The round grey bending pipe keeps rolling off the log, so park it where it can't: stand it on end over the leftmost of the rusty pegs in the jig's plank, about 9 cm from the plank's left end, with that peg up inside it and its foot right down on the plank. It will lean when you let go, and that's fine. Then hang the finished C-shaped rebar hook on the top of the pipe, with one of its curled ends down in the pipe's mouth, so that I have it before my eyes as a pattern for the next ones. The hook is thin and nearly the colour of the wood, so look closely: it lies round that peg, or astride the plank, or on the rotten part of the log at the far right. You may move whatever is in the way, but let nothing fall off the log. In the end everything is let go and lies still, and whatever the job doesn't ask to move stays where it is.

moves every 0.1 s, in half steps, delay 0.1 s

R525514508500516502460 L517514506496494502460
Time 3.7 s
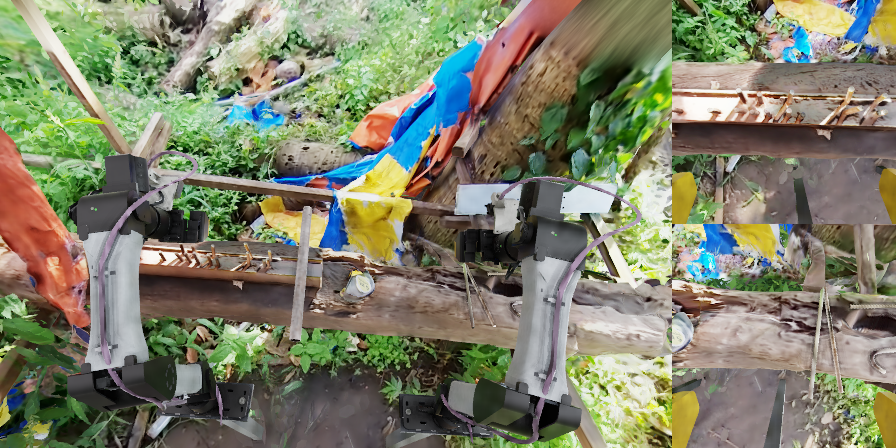C556 R586668351501589545600500498094 L423665363500587549600501498094

R550530513498532504460 L531530513494488505460
R586560516493556509460 L572560519486488501476
R610582517489574513469 L599582522480488500500
R624598514485584516479 L619596524476488498500
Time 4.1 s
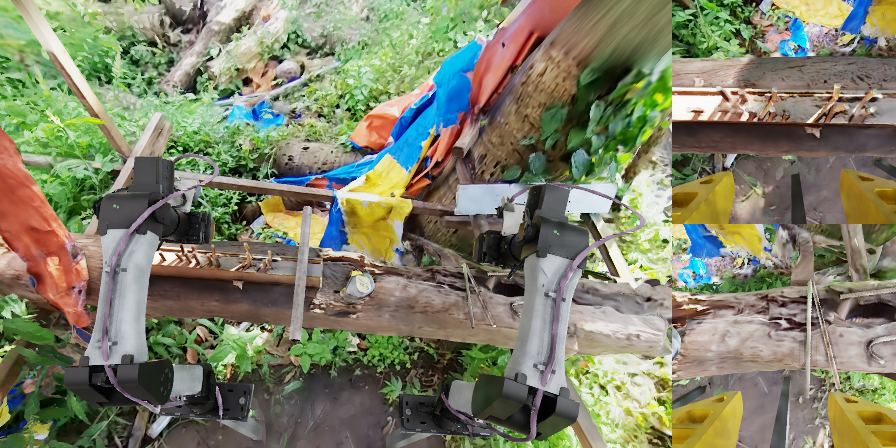C556 R593674351505591541598503482038 L432671364500590544600502496053

R628602511486588517494 L625604526472486497500
R628602510486590517500 L627606524472486497500
R625602508483592516500 L629604519469486495500
R623604504481592516500 L628604515470488497500
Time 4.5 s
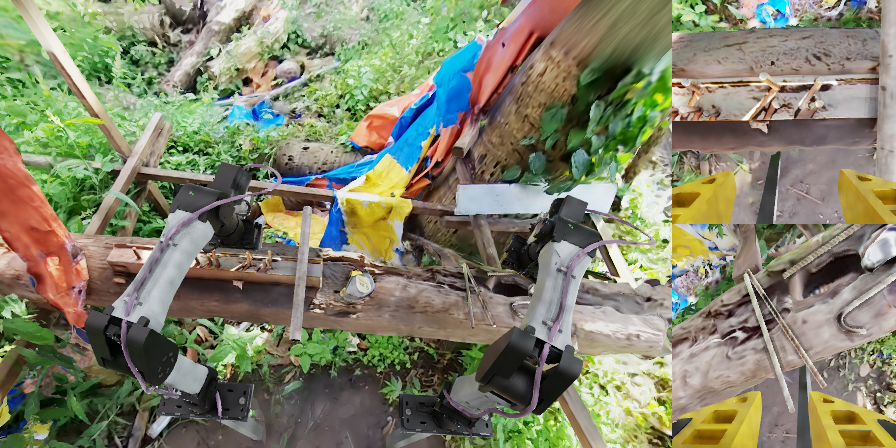C556 R613692352511596525580507441025 L455687367501596528600501493053

R619606500480592518500 L626602512468488499500
R618600498479592516500 L618588512472490499500
R619590500479592514500 L608574511474490499500
R607578502481584512500 L581552508482492498500
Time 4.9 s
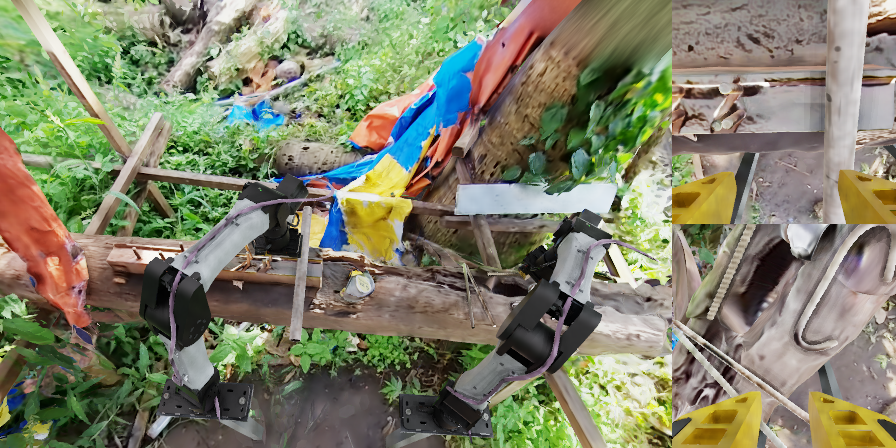C556 R633714352506600505540502409025 L478706370499600510600502494053

R594572499481576512500 L559540506486494499500
R572554497485558510500 L530520499490496501500
R556540496489544507500 L512508497492496501500
R527518493492528505500 L501502492494496501500
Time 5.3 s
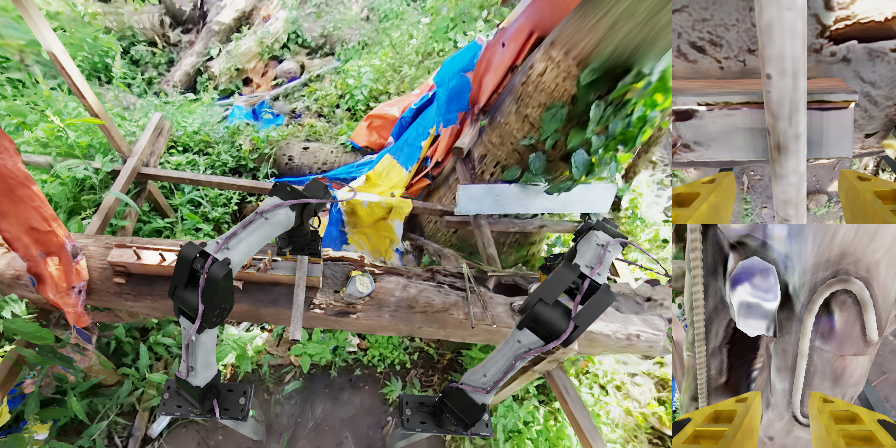C556 R647724355502600499512499401025 L485711372500600507600501495053

R509504489492516505500 L499502490494496501500
R497498486492510505500 L499502490494498503500
R497498488494506503500 L499502490494498503500
R497502486492504503500 L497502490494498503500
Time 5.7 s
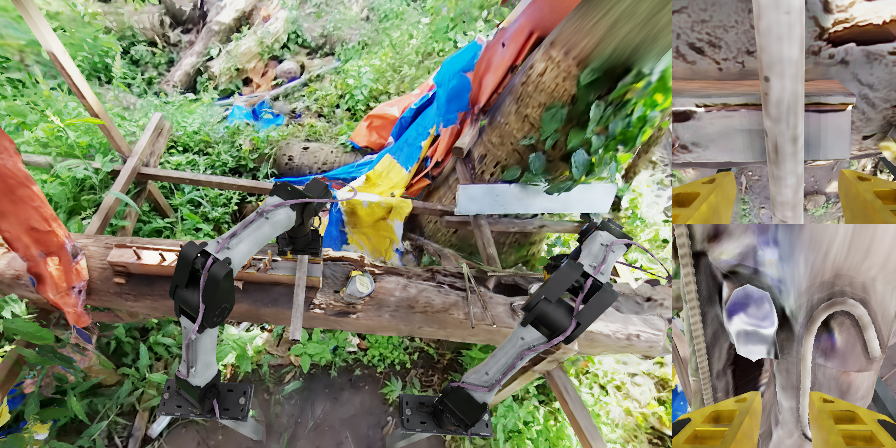C556 R650726355501600498505498400025 L485711372500600507600501496053

R497502486492504505500 L497504490494498503500
R497502488494504503500 L499504492
R499502490 L500504496
R499500494
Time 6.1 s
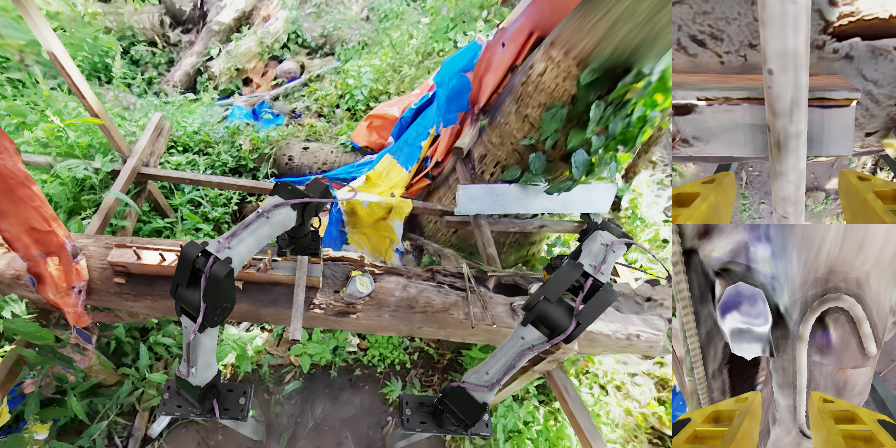C556 R650726354500600496503496400025 L485712371498600505600502497053

R500500496
hold
hold
hold
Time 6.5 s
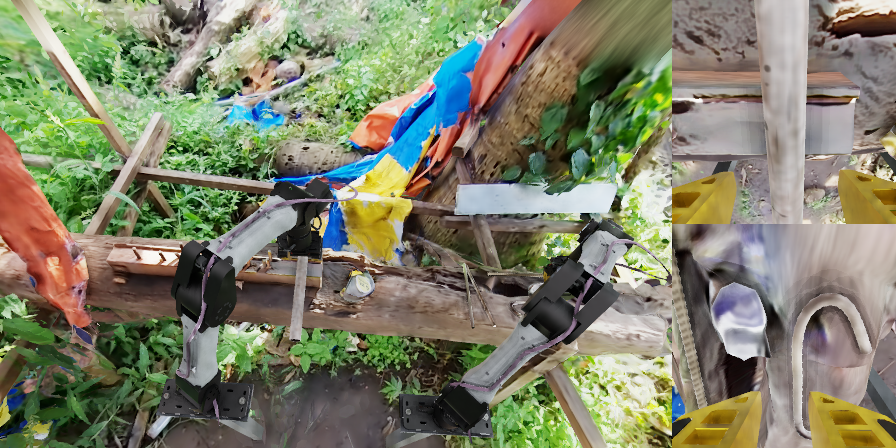C556 R650726354500600495503495400025 L485712371499600504600501497052

R510512499500500496500 L505516508504500496500
R520522496501502490500 L510532515505502493500
R513530491499504492500 L508548515505502493500
R505532485498504496500 L501554512504500496500
R505514493 L501552508502500498500
R506504501 L501546506
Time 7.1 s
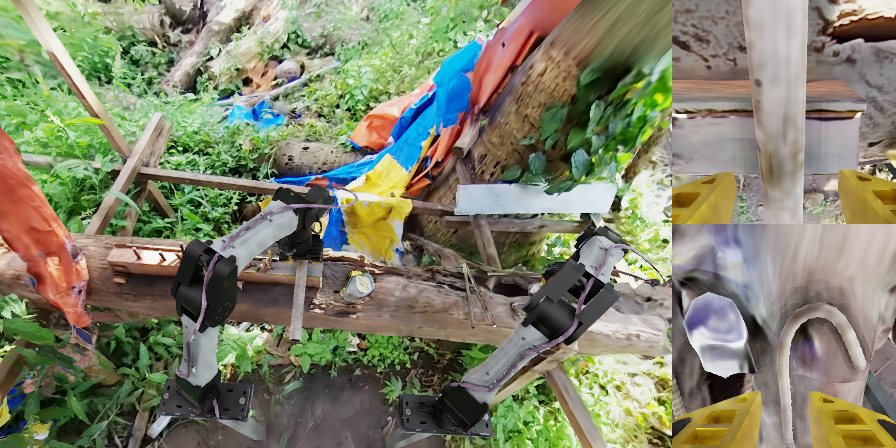C556 R650731351500600492501492400025 L486718371500600505600501497052

R509498505504500496500 L498540502500502500500
R505498506 L494534499498502502500
R504498504 L494524499
R504496504 L494518501
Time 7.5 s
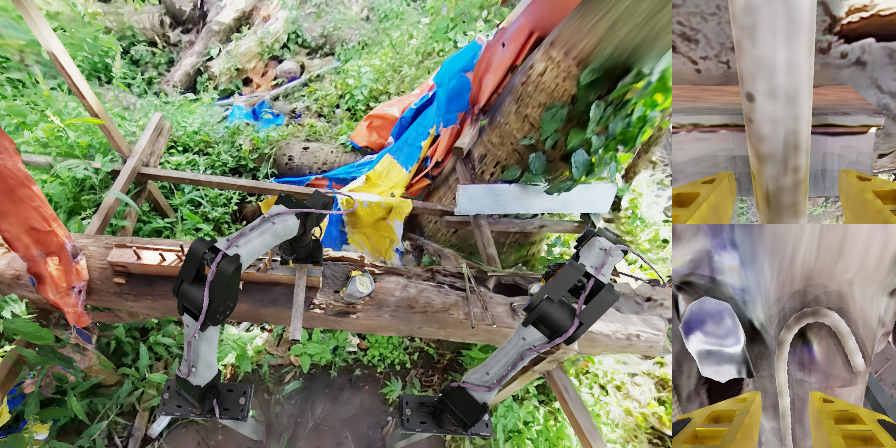C556 R650731351501600493501493400025 L486722371499600504600501497052

R502498504 L496512500
L496512500
R500496502 L496512498
R500496500 L496512498
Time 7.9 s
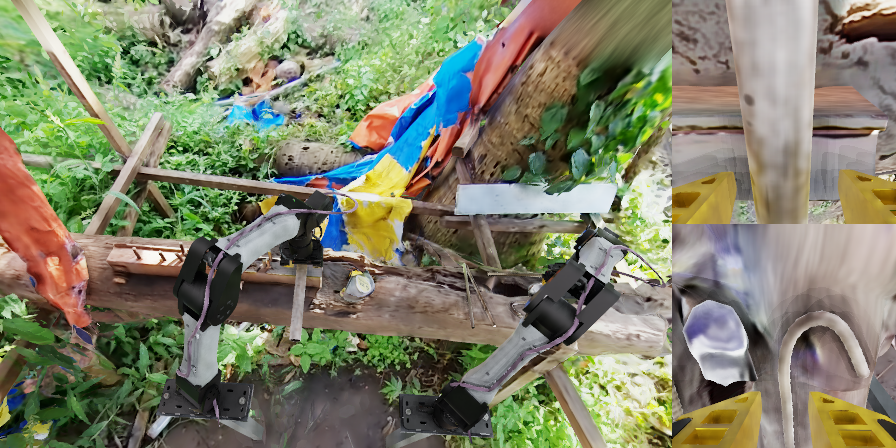C556 R651731351502600493501493400025 L486723371499600504600501497052

R500494500 L496510498
R500494500 L498506500
R500494500
R500494500
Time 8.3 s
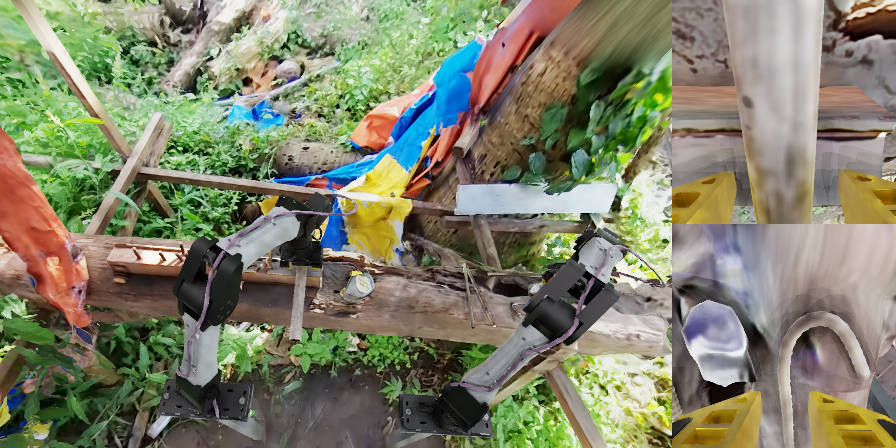C556 R651731351502600493501493400025 L485724371499600504600501496052

R500494500
R500492502
R500494502
R502494500
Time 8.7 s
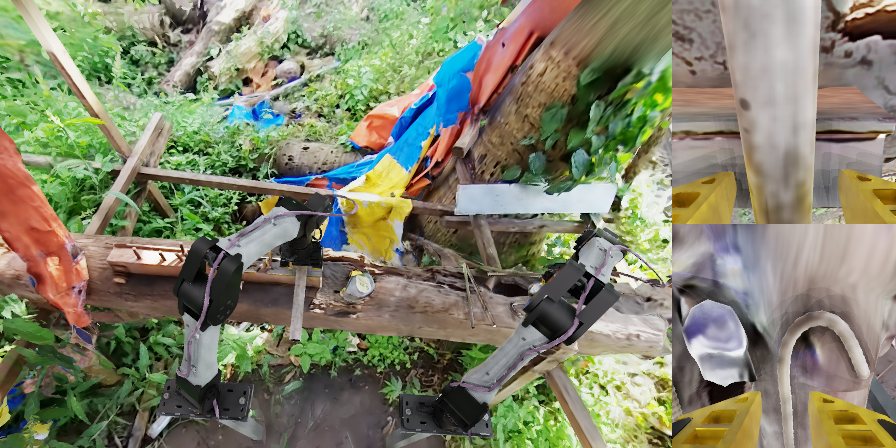C556 R651731351502600494500494400025 L486724371499600504600501495052

R500496500
hold
hold
hold
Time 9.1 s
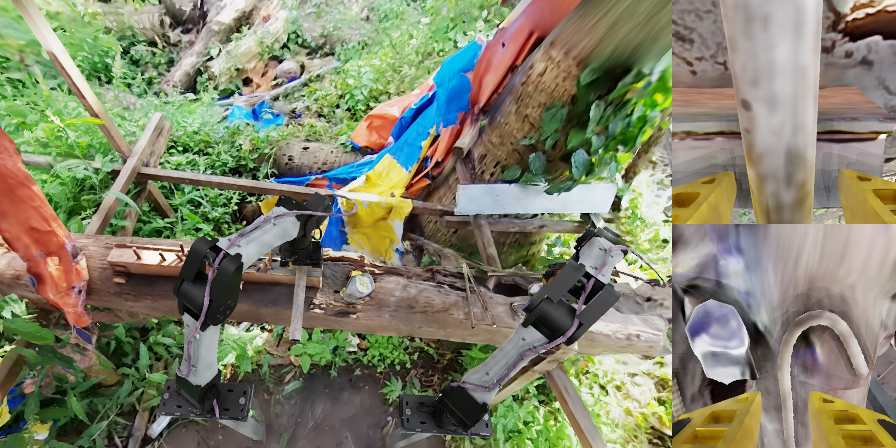C556 R651731351502600494500494400025 L485724371499600504600501496052

hold
R507516505503500494500 L500500500500500500460
R515532511507500489500 L500500500500500500460
R513540507505500491500 L500500500500500500467
R511538507503500494500 L502500500500500498475
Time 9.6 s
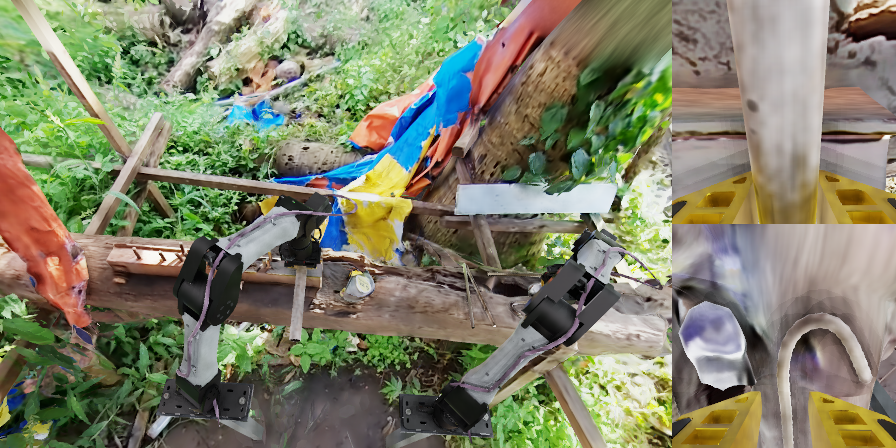C556 R651734351504600495500495400025 L485724371498600504600502496026

R506530503502500498500 L502500500500500498475
R502530498 L502500500500500498475
R500524498
R500518498
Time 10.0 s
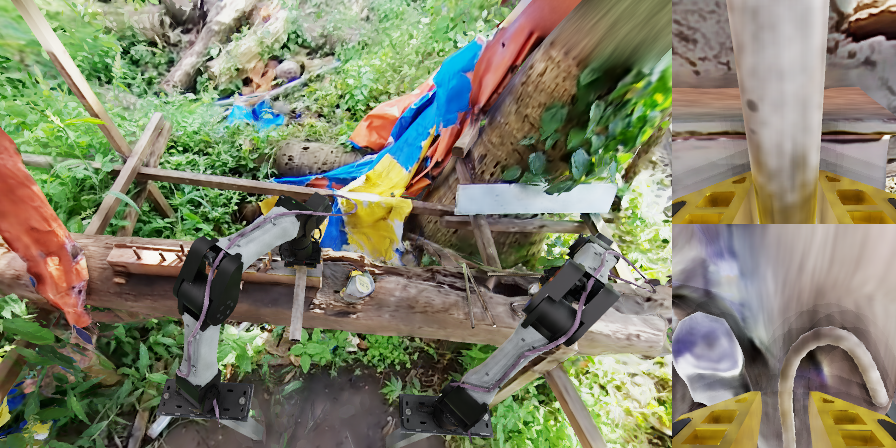C556 R651737351505600495500495400025 L485724371498600504600502496026

R504512502
R504510502
R502510500
R502510500
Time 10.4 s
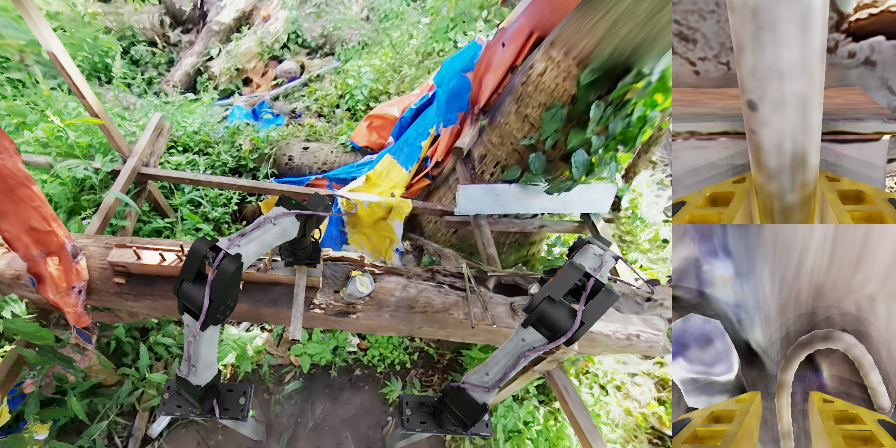C556 R651737351505600496500496400025 L485724371499600504600502496026

R500510500
R500510500
R498510498
R498508498
R498508498
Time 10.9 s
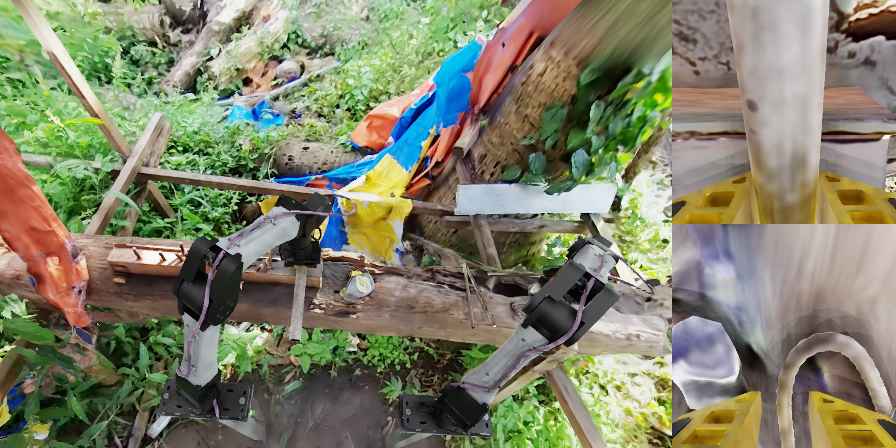C556 R651738351505600496500496400025 L485724371499600504600502496026

R498508498
R498508498
R498508498
R498508498
R498508498
R498508498
R498508498
R498508498
R498506498
R498506498
R498506498496500502475
R498506498498500502475
R498506496496500502492
R498506496496500502495
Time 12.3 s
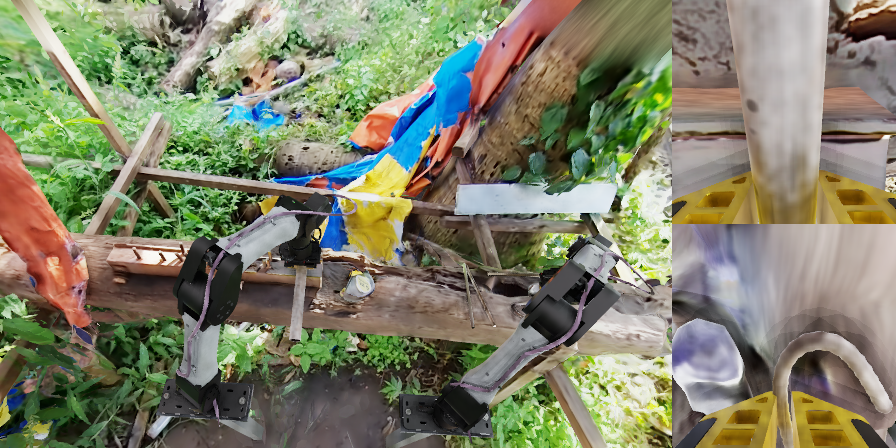C556 R652738351506600497500497400007 L485724371499600504600502496026

R498506496496500502495
R498506496496500502495
R498506496
R498506496
R498506496
R498506496
R491494491494500505495
R487482487493500507495
R487464487493500507495
R484446485493498507495
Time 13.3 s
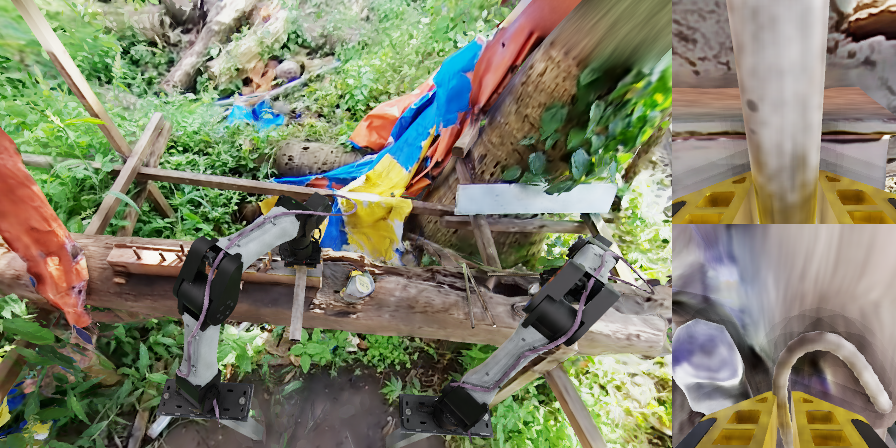C556 R651738351505600496500496400007 L485724371499600504600501496026

R493434495496498502495
R509424507503500494495
R513434511505500491495
R507448505505500493495
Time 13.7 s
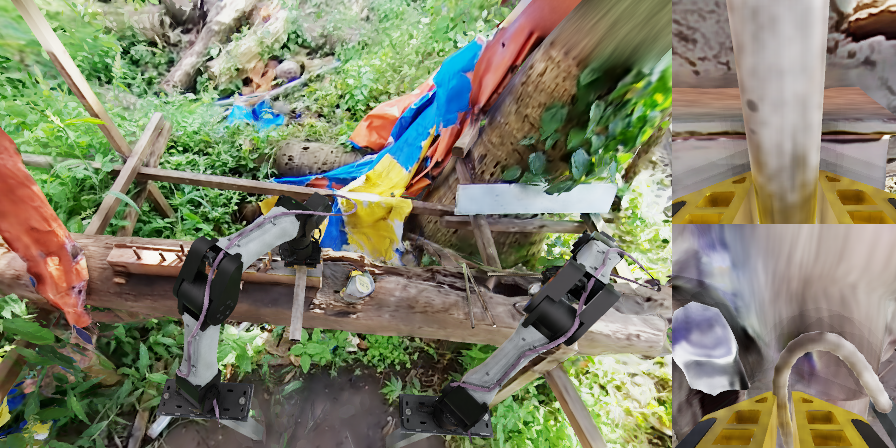C556 R651733351503600494500494400007 L485724371499600504600501496026

R502456504504498496495
R502458504504498496495
R505458506505500493495
R507460507505500493495
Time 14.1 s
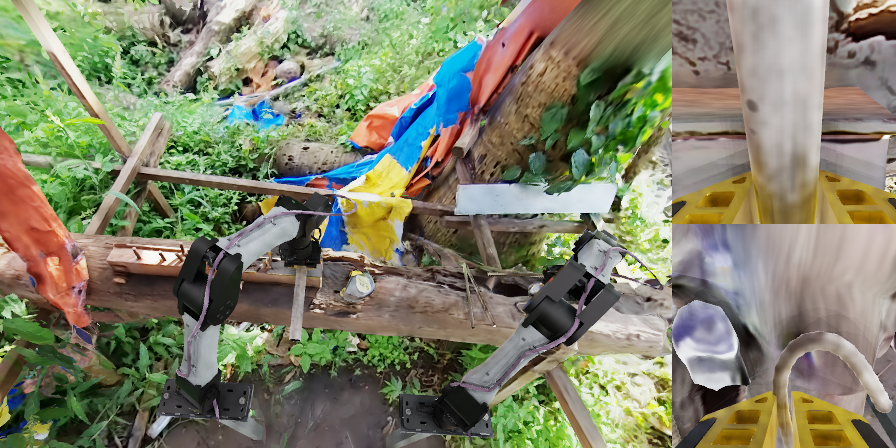C556 R650732350502600493500493400007 L485724371499600504600501496026

R507462505505500493495
R507466505505500493495
R502472504504500496495
R502480502
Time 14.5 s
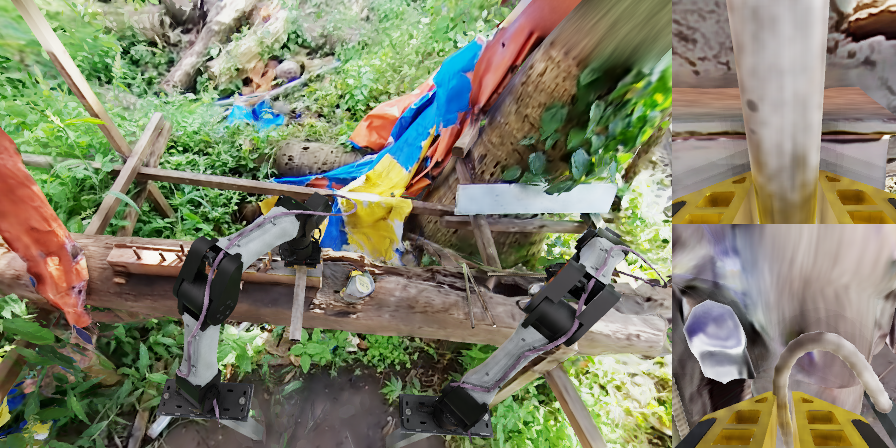C556 R651729351504600494500494400007 L485724371499600504600501496026

R502492502
hold
R500504500
hold
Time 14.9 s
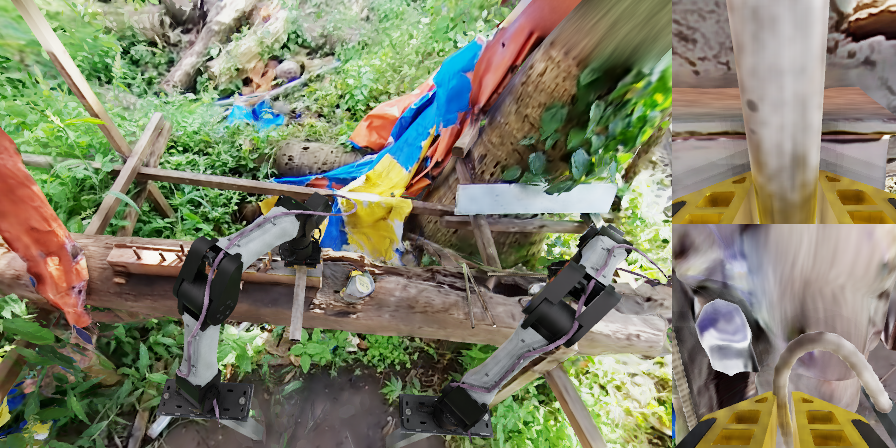C556 R651727351504600495500495400007 L485724371499600504600501496026

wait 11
R481486516516486496495 L491474493496500504490
R463470534534472495495 L483448486495502509490
R419440536550454493495 L466406503511504507490
R392406543563442492495 L448364523528508503490
R368388547571432489495 L420336546554512499490
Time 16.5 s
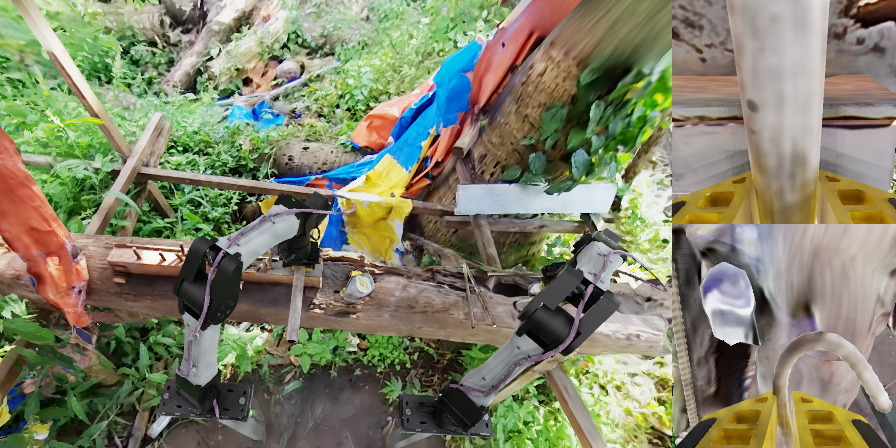C556 R644724350505600506511505401007 L483722369497600500600503495026

R358386548573428491495 L396312563576514497490
R356396544572426493495 L375312559588516495490
R353402541570426493495 L368330551586518500490
R353402539570426493495 L372348551587520501490
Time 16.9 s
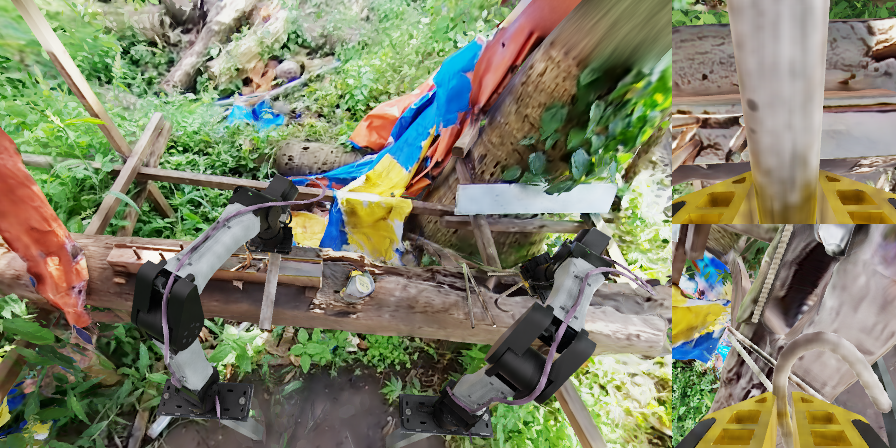C556 R622706352503592538542534416007 L467703373502597525600501491026

R351398537572426493495 L379352558589522501490
R353394537574426493495 L386342564595524501490
R353392535574426493495 L390326569600528498490
R353390535575426491495 L392310571606530500490
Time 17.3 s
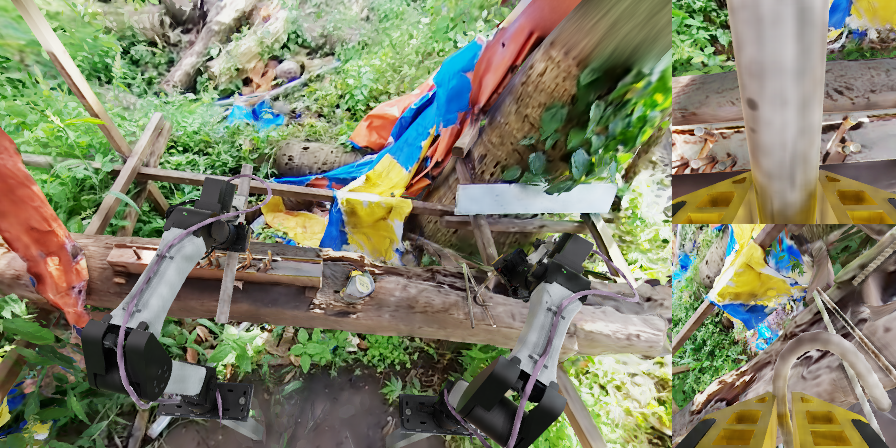C556 R598690355488574566570554453007 L440692375504586551599503487026

R352386533575426491495 L394300571611532503490
R352384531577426490495 L396292569615532509490
R354380526577428488495 L396284565618534512490
R354378523579428488495 L395276559618534518490
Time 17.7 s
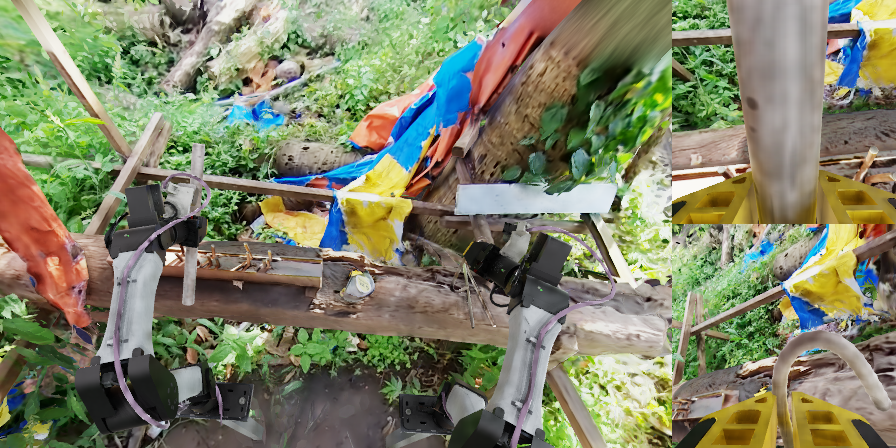C556 R579677358469554578581558492007 L421682379509569572599502486026

R353376521579428488495 L392268551619532524490
R353374517581428490495 L400284546609528529490
R355376512581428490495 L410304541598526533490
R354378504579428490495 L440346528580522532490
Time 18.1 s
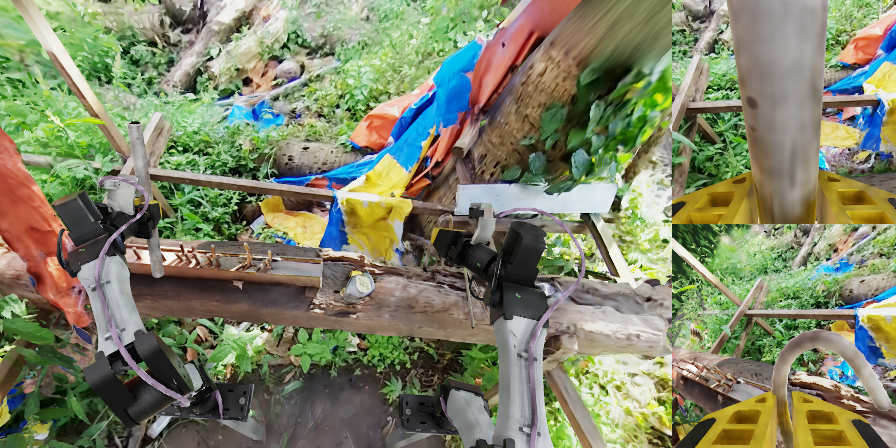C556 R556662360443531576578549538007 L398670384510541591599504487026

R356380502579430490495 L464376518566518534490
R358380502579430490495 L491406507551514529490
R359372498582430492495 L500426504539512526490
R373380496576436495495 L505418506537510525490
